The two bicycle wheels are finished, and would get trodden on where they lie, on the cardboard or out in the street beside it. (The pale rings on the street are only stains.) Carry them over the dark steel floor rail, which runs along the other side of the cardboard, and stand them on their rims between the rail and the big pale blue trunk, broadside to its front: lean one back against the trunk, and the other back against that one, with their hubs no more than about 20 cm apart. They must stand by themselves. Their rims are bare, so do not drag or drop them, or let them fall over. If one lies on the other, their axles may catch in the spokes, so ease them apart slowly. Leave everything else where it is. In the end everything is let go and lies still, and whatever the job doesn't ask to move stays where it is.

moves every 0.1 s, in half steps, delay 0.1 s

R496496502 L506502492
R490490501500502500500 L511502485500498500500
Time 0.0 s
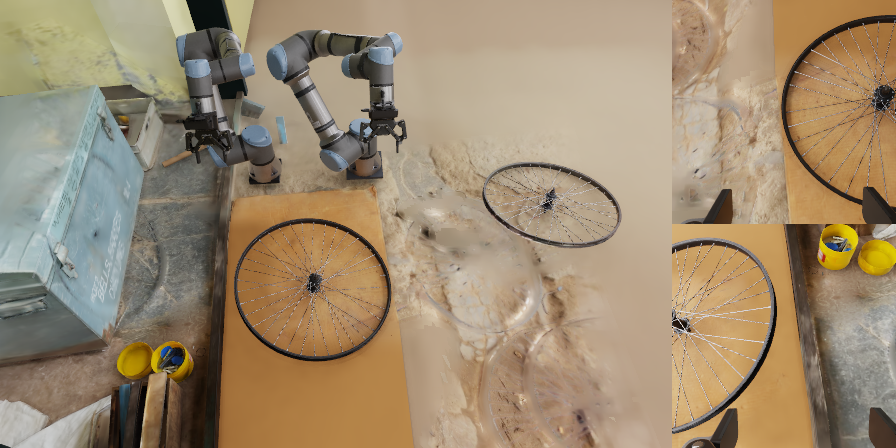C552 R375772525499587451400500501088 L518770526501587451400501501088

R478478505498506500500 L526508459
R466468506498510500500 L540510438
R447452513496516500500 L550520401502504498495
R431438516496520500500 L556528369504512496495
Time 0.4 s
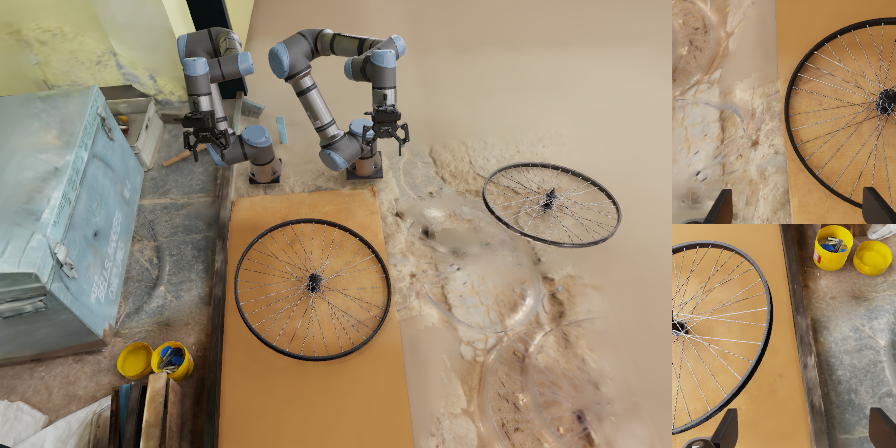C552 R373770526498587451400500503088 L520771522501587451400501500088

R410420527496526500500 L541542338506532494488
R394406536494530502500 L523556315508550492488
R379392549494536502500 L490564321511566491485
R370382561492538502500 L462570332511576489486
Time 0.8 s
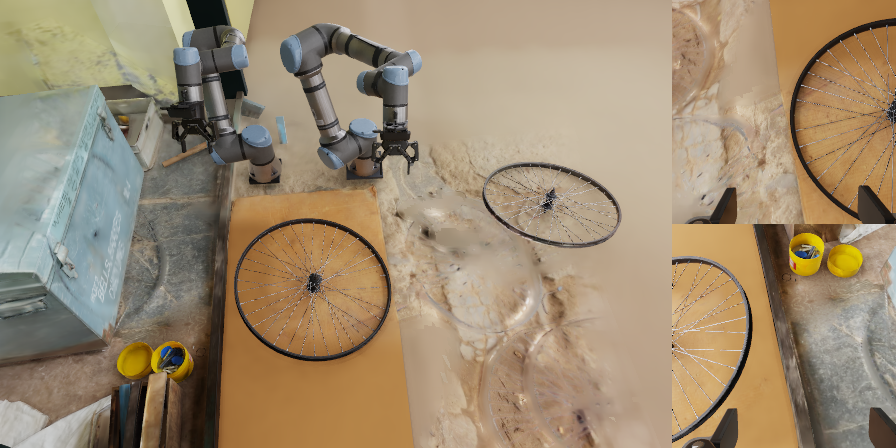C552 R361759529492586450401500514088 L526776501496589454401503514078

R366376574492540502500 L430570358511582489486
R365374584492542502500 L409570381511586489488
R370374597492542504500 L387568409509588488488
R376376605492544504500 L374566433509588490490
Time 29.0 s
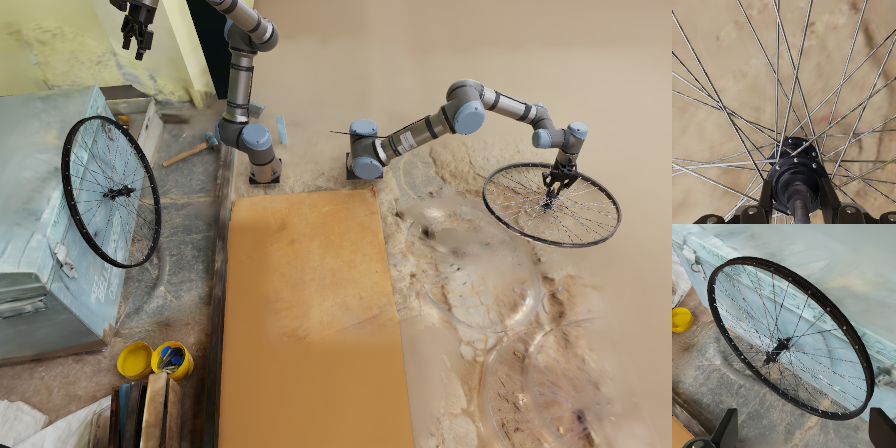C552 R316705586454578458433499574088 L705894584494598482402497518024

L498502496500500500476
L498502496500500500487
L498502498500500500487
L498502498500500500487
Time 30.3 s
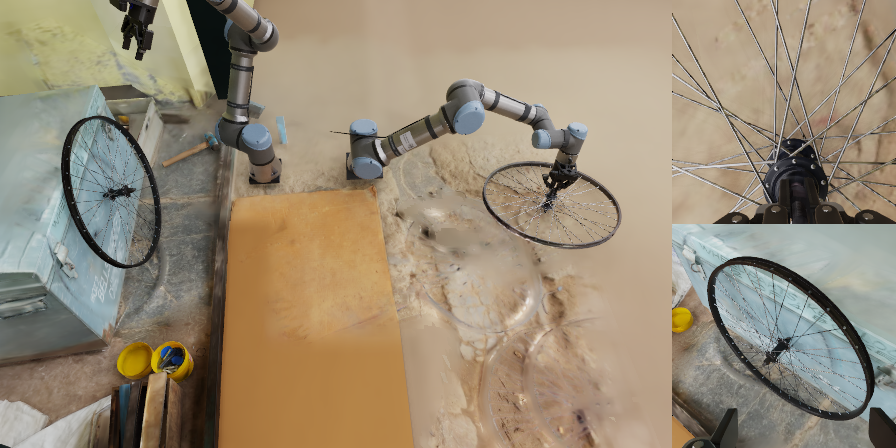C552 R316705586454578458433499574088 L704893583493598482402496518013

L506388502
L506398502
L506412502
L506436502
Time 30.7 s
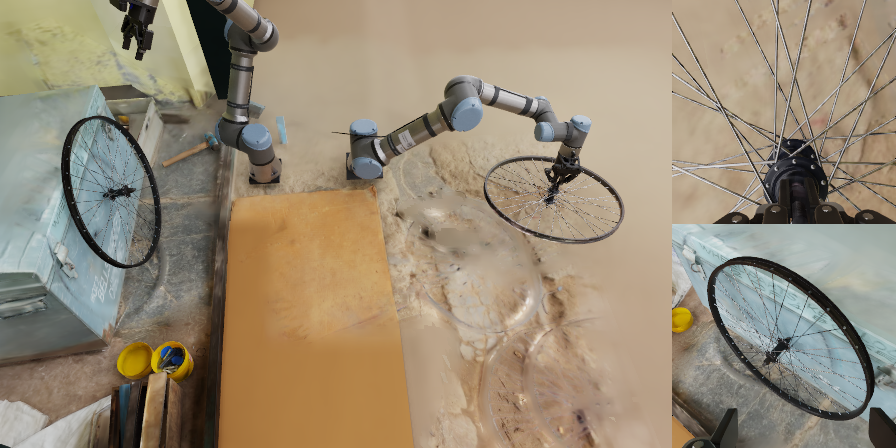C552 R316705586454578458433499574088 L704882583493598482402496518013

L506456502
L506470502
L506478502
L506482500
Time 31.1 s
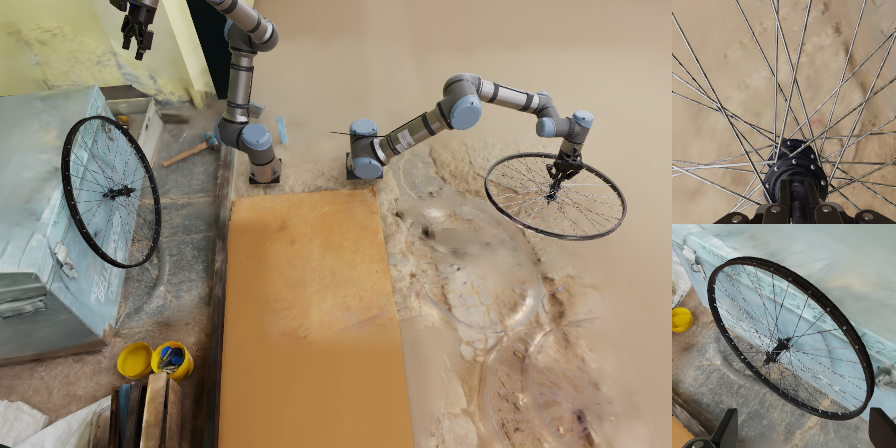C552 R316705586454578458433499574088 L704879583493598482402496518013

L506482500
L506484502
L504488502
L502494502
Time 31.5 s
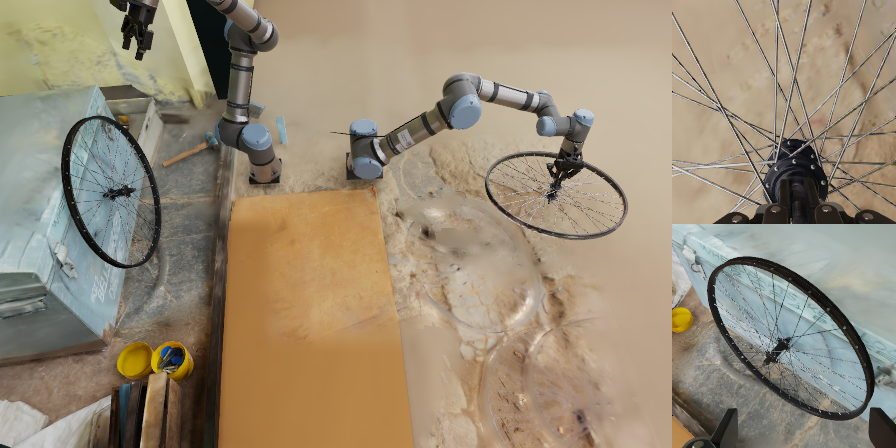C552 R316705586454578458433499574088 L705877583494598482402497518013

hold
hold
hold
L500504500
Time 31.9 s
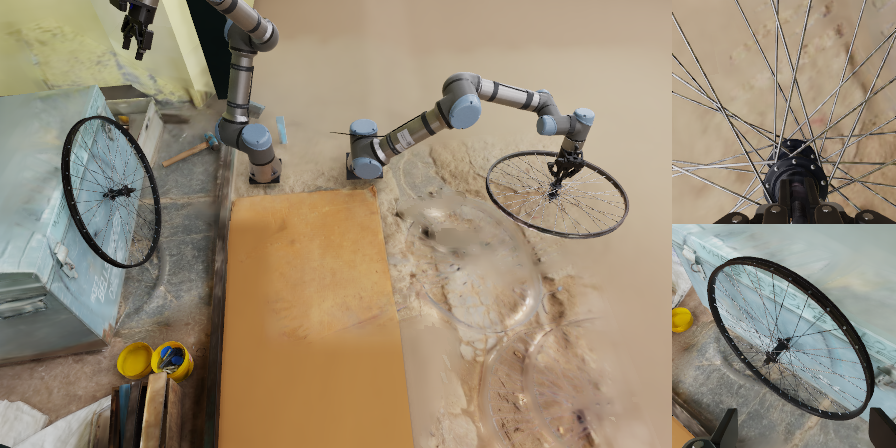C552 R316705586454578458433499574088 L705876583494598482402498518013

L500504500
L500504500
L494496496
L490490491
L479468483500504500490
L468446472
L449414453502508500490
L433390440504510500490
L412364423506514498490
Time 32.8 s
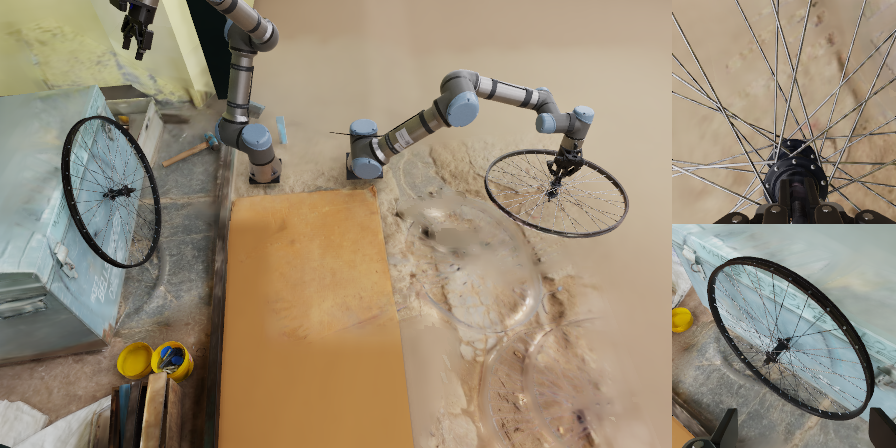C552 R316705586454578458433499574088 L701869580494598482402498520013

L395344410506518496490
L378332397508520492490
L364324386511522491490
L355324379511524487490
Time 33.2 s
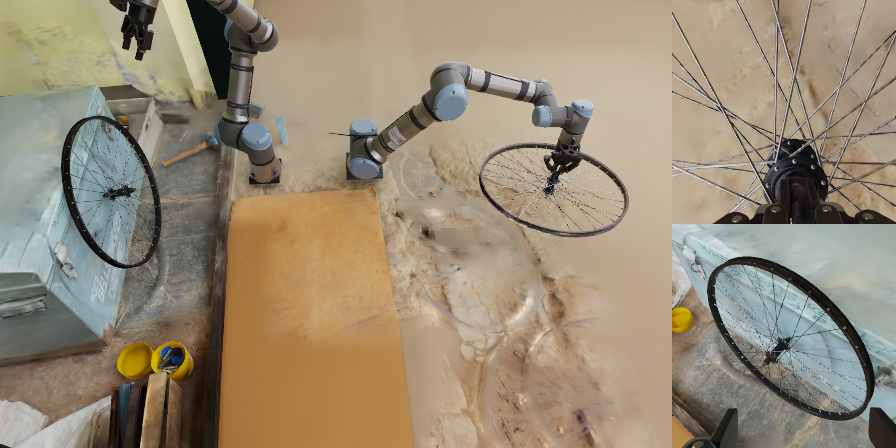C552 R316705586454578458433499574088 L689850569495599486404499527013

L347326375511524485490
L341332373511526483490
L337338370509528482490
L333344368509530480490
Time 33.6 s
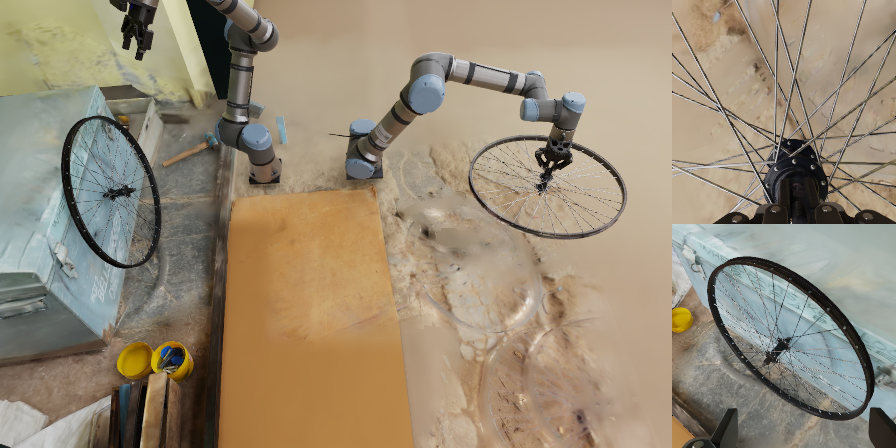C552 R316705586454578458433499574088 L671829554500600491407504537013

L329348366507530478490
L326354364503532478490
L324358362501532478490
L322364362497534478490
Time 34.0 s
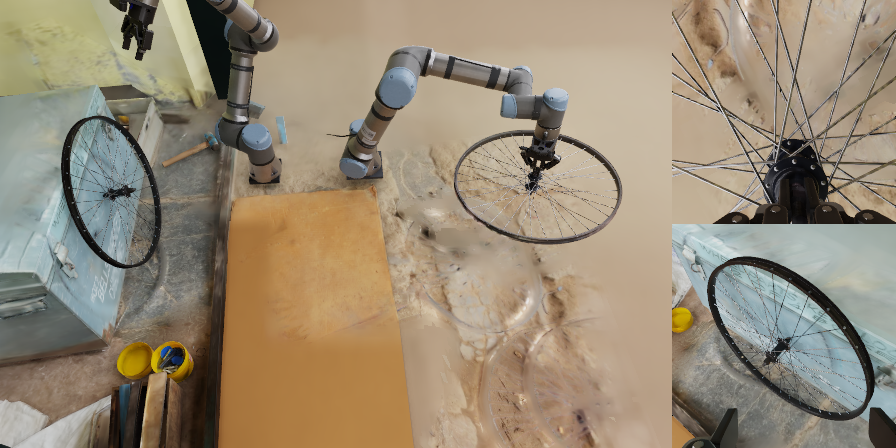C552 R316705586454578458433499574088 L651811537508599492413511549013

L320366359493536480490
L316372359489538479490
L314374359487540481490
L310378359485542481490
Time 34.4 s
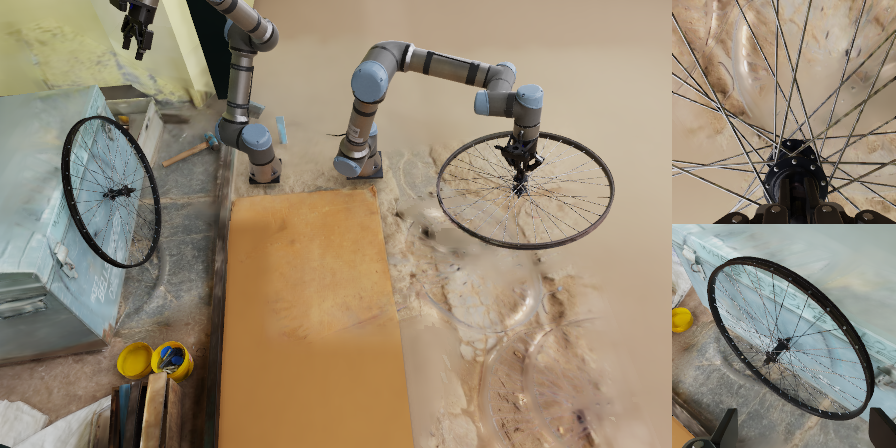C552 R316705586454578458433499574088 L629795520515598488423519561013

L306382359483544481490
L302386362481544481490
L297390364479544481490
L293394368477546483490
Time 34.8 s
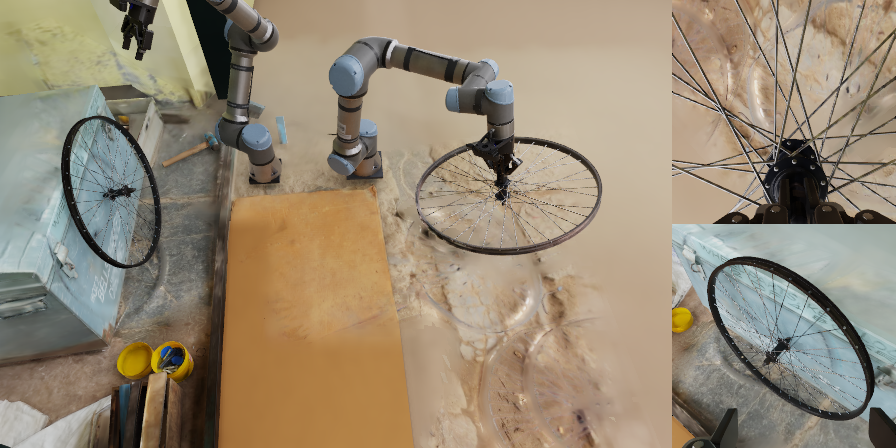C552 R316705586454578458433499574088 L609783505519596479435528570013

L289398372477546483490
L283404377475546485490
L278408383473546484490
L270416391473548486490
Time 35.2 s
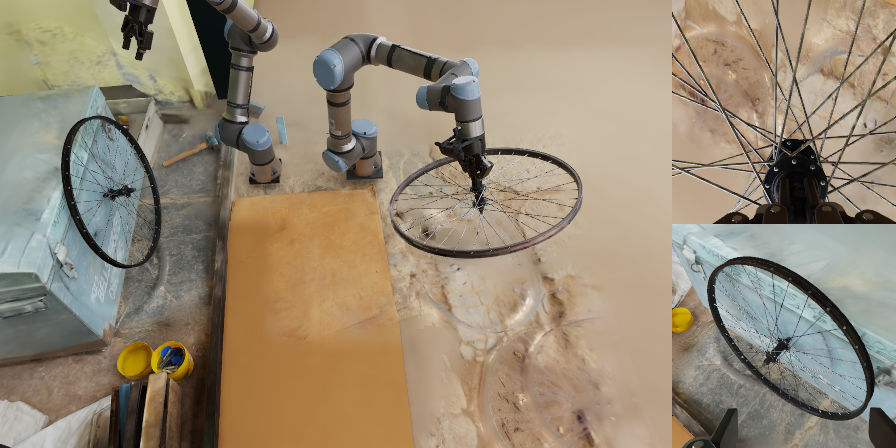C552 R316705586454578458433499574088 L581769488521591465454541578013

L266422396471548486490
L257434406471550488490
L252444416469550490490
L246460431468550492490
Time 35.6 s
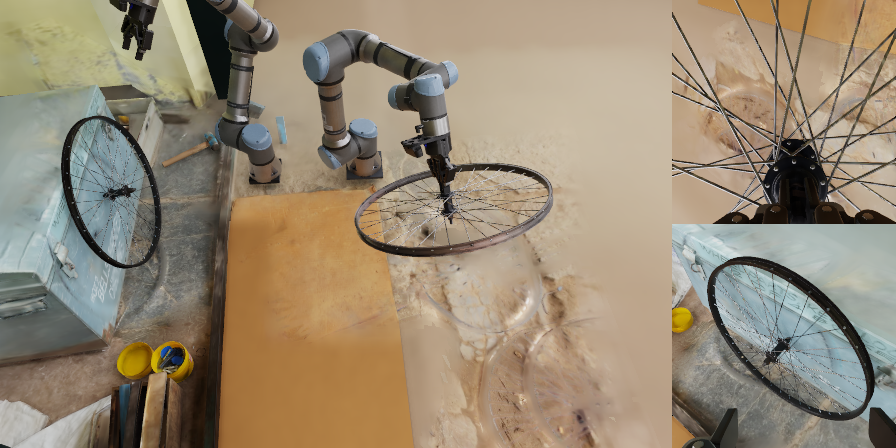C552 R316705586454578458433499574088 L553760475517585450472553580013

L241472443468550492490
L236484463468550494490
L233494479466550496490
L232502497466554498490
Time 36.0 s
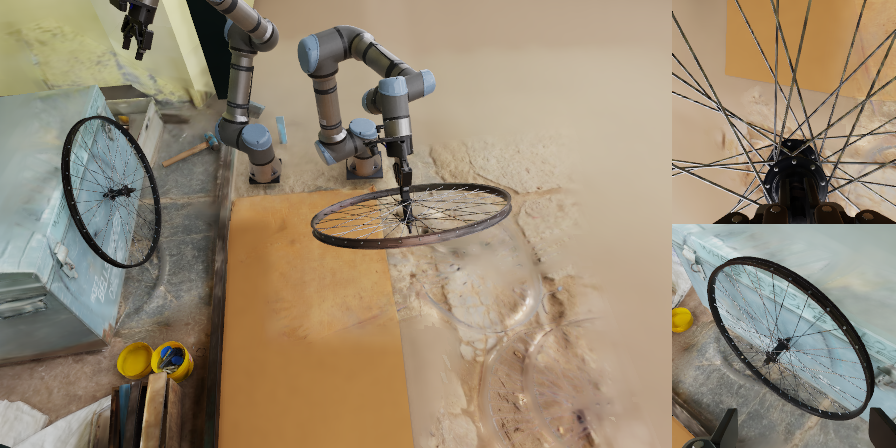C552 R316705586454578458433499574088 L522757469508577437491564577013

L233506513466560500490
L242510527468566502490
L251510538470570504490
L265512547472572506490
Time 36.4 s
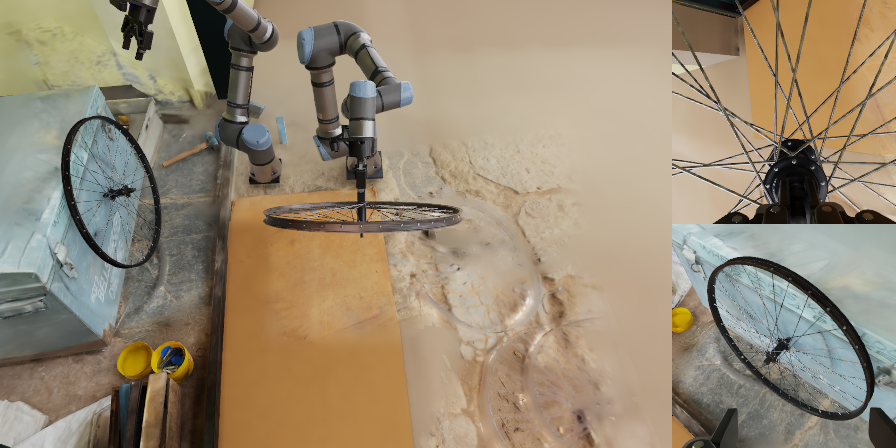C552 R316705586454578458433499574088 L491758470490568427509574567013

L277512551473574508490
L286514558475574509490
L292514560477576511490
L294514564477576513490
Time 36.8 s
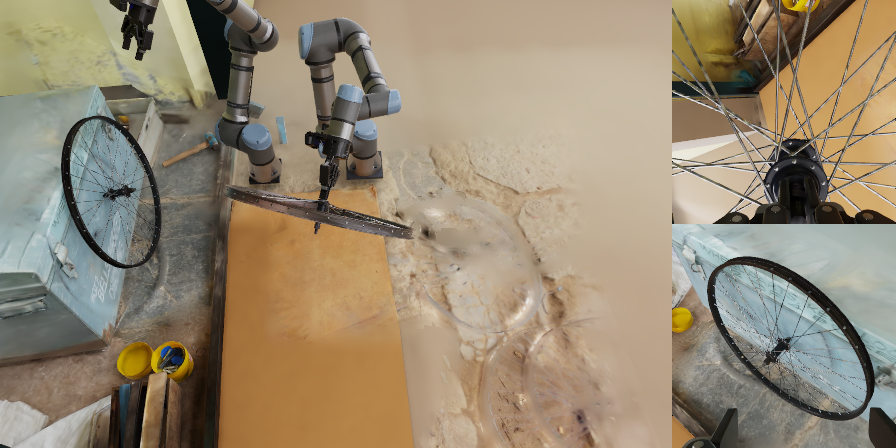C552 R316705586454578458433499574088 L464760476465559427525581554013

L296514568479576513490
L291516574481576515490
L289518578483576515490
L281520586485576517490
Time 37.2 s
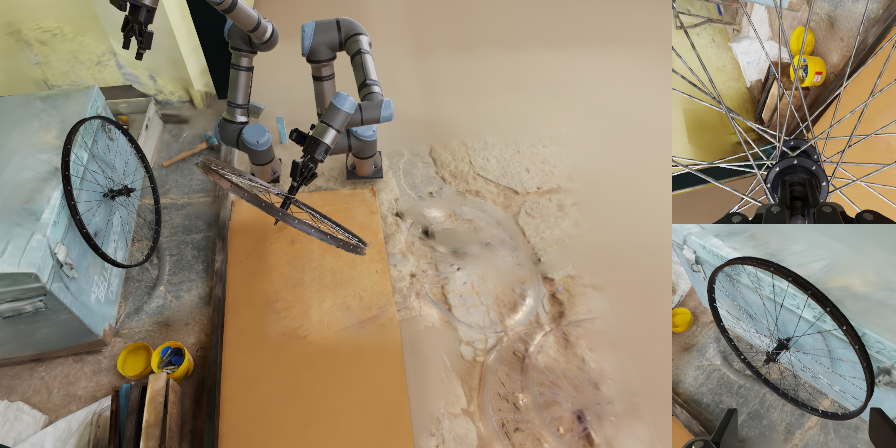C552 R316705586454578458433499574088 L443761483443552436534586539014

L272520591485576519490
L264524595487572519490
L258528598489570519490
L256536598491564520490
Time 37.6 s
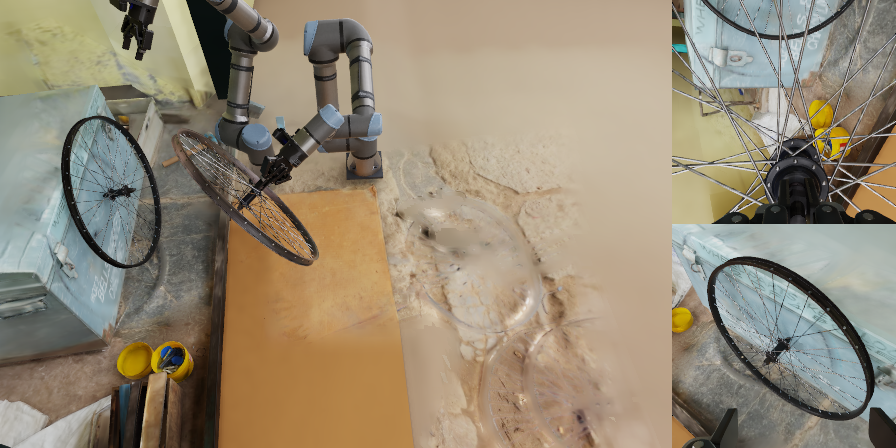C552 R316705586454578458433499574088 L416764493422543454537590522014

L254542598493558518490
L254548594493550518490
L252556590495544516490
L255568586497538514490
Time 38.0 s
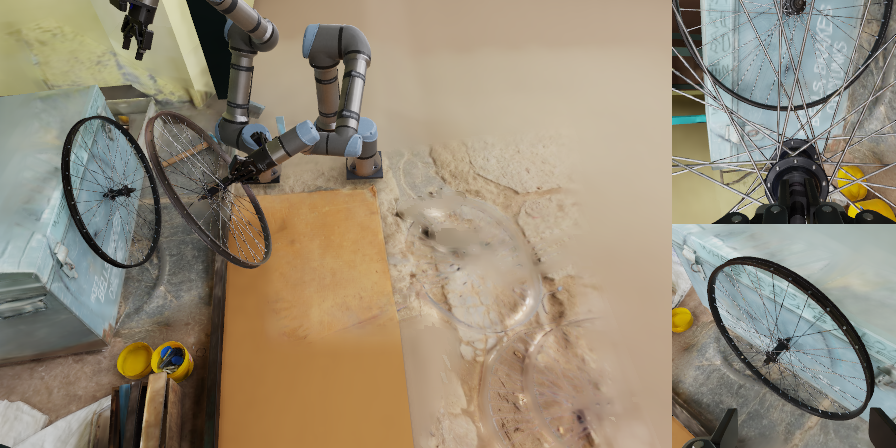C552 R316705586454578458433499574088 L383769505410535475534594509014

L255578582497534514490
L263590573499526510490
L270598565499522510490
L293602554500516508490
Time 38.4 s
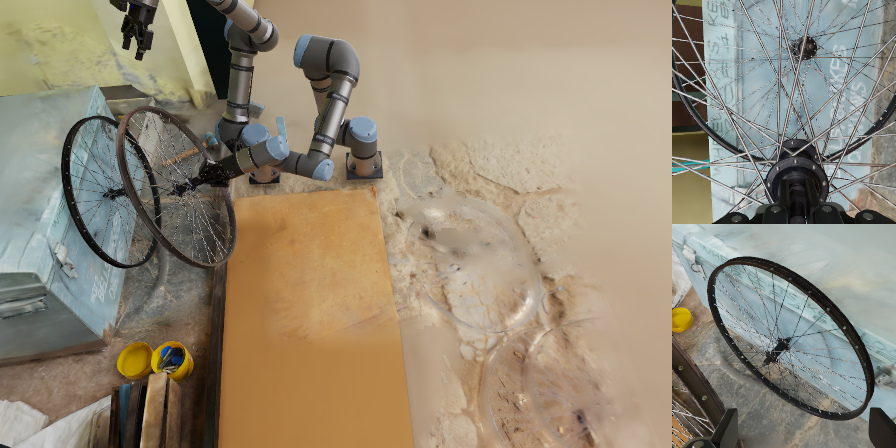C552 R316705586454578458433499574088 L354779514406530487530595504014

L311602545500512506490
L338598535500508504490
L360592528
L381586519
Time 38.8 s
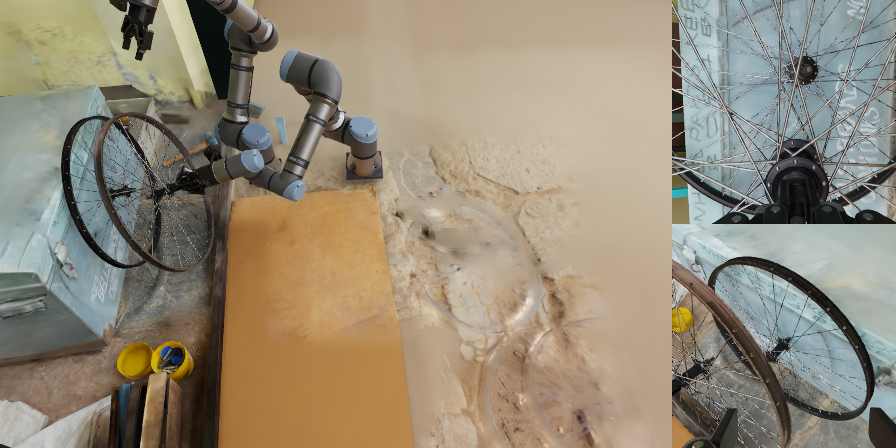C552 R316705586454578458433499574088 L332791518404528492528596503014

L395582514
L409578509
L418574505
L434562504
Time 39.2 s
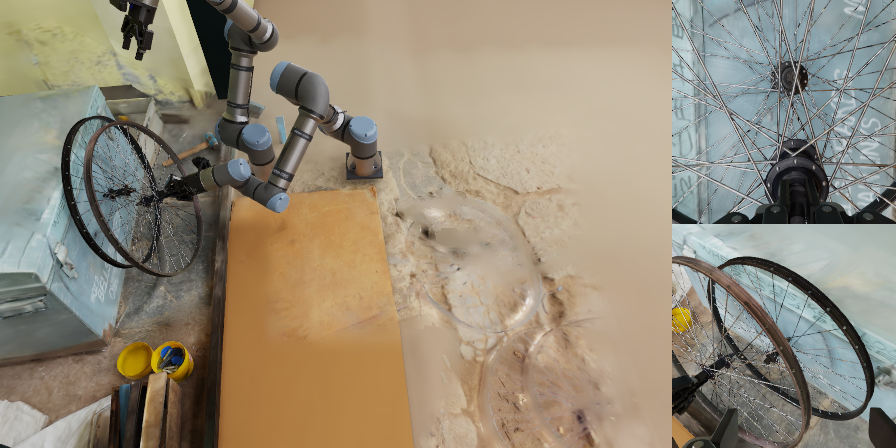C552 R316705586454578458433499574088 L320801519404528492528596503014

L448550503
L464534502
L478520503
L486512503
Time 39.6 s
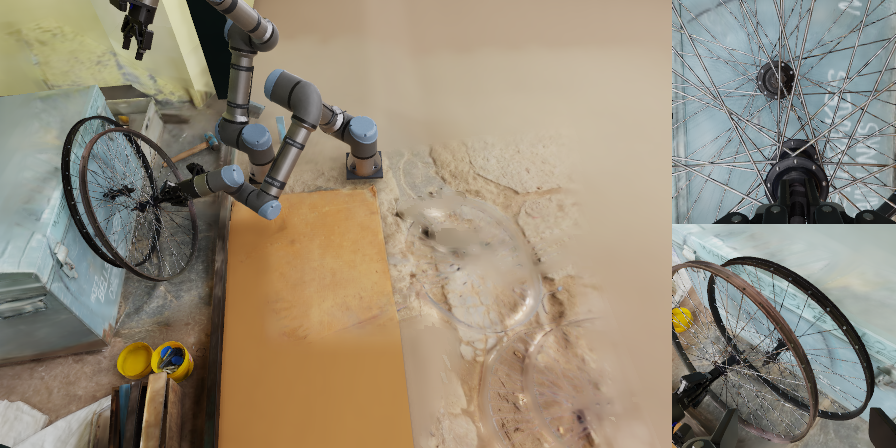C552 R316705586454578458433499574088 L315806520404528492528596503014

L492506504
L496502502
L496500502
hold
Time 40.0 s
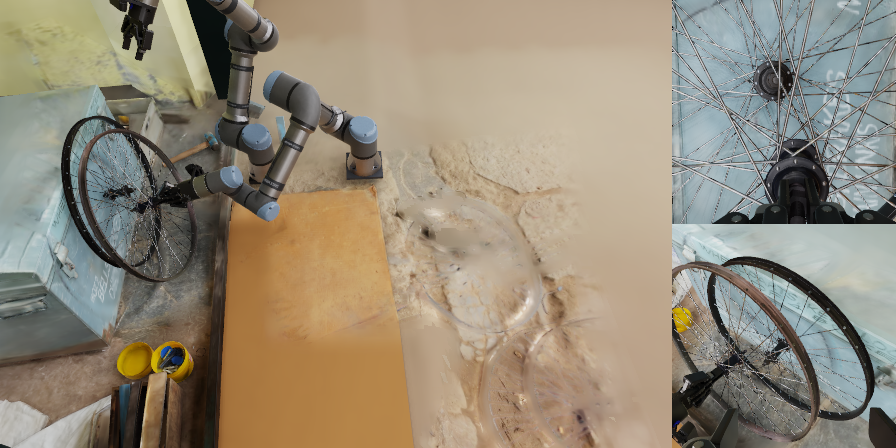C552 R316705586454578458433499574088 L314807520404528492528596503014

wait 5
L500502500
L498502500
L496502500
L494504500
L492504500
L492504500
L492502500
